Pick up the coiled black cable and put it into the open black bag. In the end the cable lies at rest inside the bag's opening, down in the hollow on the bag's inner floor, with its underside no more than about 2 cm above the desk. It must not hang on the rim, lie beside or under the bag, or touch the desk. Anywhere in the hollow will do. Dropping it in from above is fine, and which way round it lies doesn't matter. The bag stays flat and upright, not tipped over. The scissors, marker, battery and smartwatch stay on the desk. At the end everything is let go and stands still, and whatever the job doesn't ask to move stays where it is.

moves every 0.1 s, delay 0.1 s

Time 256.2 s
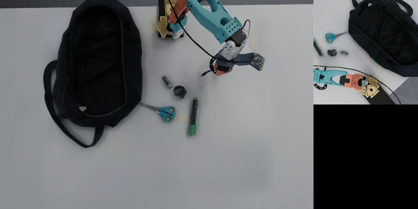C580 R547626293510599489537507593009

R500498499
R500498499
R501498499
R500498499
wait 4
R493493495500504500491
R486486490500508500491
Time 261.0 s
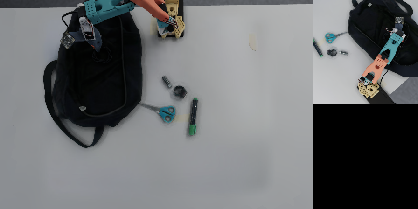C580 R434632325479597492568509427010

R500500499500501500521
R500500499500500500517
R500500500500501500505
hold
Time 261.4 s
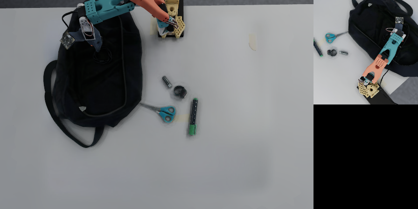C580 R434632325479597492568509427029

hold
hold
R501491500
R501481500
R505470501
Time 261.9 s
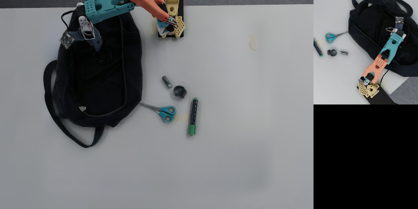C580 R435630325480598492568508427029

R509462501
R511464502
R512471502499500503500
R512481501
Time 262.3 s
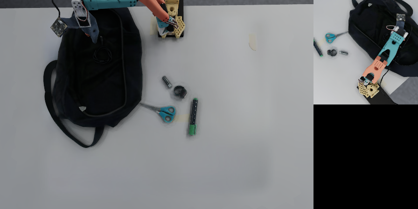C580 R439616326478597492567509427029

R510488501
R506494500
R503497499
R502499499
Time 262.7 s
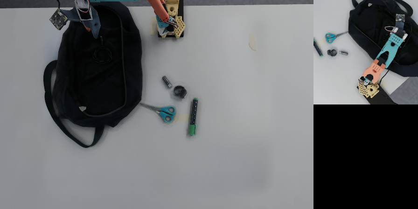C580 R441614327478597492567509427029

R501498499
R501498499
R501499499
R501498499
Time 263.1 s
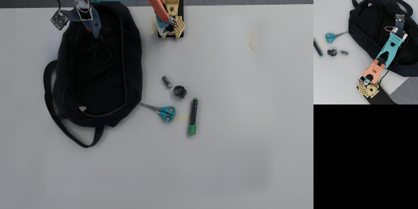C580 R441614327478597492567509427029

hold
hold
hold
hold
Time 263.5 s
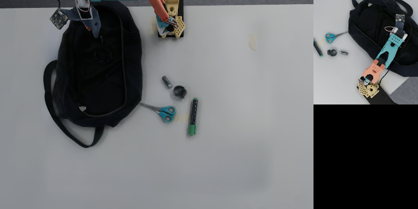C580 R441613327478597492567509427029

hold
hold
hold
hold
hold
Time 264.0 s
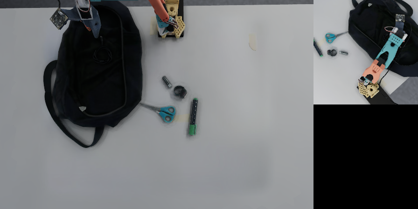C580 R441613327478597492567509426029

hold
hold
hold
hold
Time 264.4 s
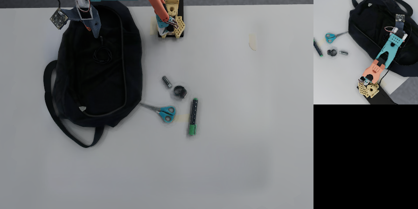C580 R441613327478597492567509426029

hold
hold
hold
hold
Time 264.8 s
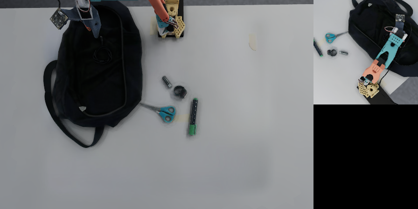C580 R441613327478597492567509426029

done
